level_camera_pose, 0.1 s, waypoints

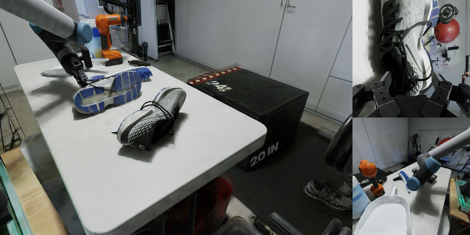R -343 361 784, 60 34 -73, 11 -93 -35, 70. Camera 435, 0 55 84, 100 0 0
R414590446560534427511407465070

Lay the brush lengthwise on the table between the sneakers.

R414573457550561438527421445070
